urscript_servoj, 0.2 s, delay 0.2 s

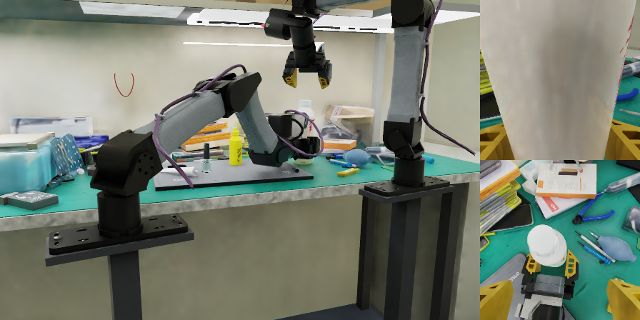R joints 25 89 88 -75 37 71, 324 -266 241, 43 -46 -78, -76 -64 -4, 71. L joints -58 160 109 51 -2 0, 373 -291 63, 55 -84 0, -84 -55 0, 58. Camera -582 382 238, 89 -42 -19, -43 -90 -1
servoj([0.4437, 1.5576, 1.5327, -1.3051, 0.6433, 1.2422]) # right
rq_move(61) # right
servoj([-1.0198, 2.7850, 1.8939, 0.8888, -0.0288, 0.0010]) # left
rq_move(95) # left

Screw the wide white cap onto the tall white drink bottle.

servoj([0.4427, 1.5600, 1.5304, -1.3297, 0.6670, 1.2455]) # right
servoj([-1.0185, 2.7897, 1.8993, 0.8804, -0.0187, -0.0037]) # left
rq_move(124) # left
